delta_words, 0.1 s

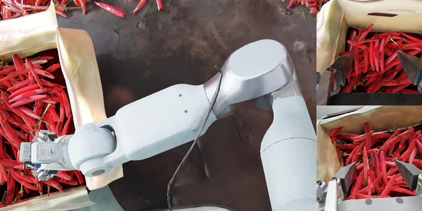R -314 999 25, -63 78 -2, -3 0 100, 73. L -403 970 199, 58 79 20, 33 0 -94, 74. Camera 1242, 0 99 15, 100 0 0

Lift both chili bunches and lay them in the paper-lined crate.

R right 3 up 15 away 1 tipaway 0 open 1 L right 1 away 1 tipaway 0 open 1
